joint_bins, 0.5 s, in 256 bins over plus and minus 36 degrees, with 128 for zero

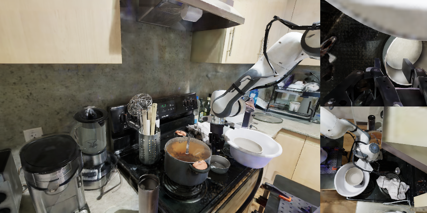R joints -32 20 16 -131 0 140 -67, 474 -110 69, -13 14 -98, -75 63 19, 36. Camera 206 675 574, 63 -71 -31, -74 -67 3

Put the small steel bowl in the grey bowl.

129 133 127 128 125 133 131 109
